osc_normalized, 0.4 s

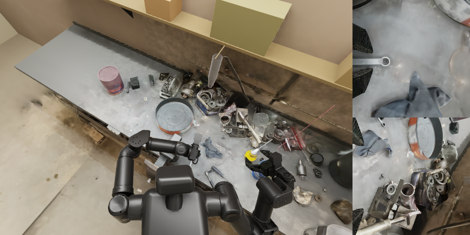R 267 -453 283, 77 26 -58, 36 -93 5, 95. L 363 -147 32, 30 -12 -95, -37 -93 0, 27. Camera -48 -15 1302, 49 -1 -87, -4 -100 -1

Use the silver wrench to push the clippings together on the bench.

[0.000, 0.000, 0.000, 0.000, 0.000, 0.000, -1.00, 0.014, -0.003, -0.046, 0.000, 0.000, 0.000, 0.43]
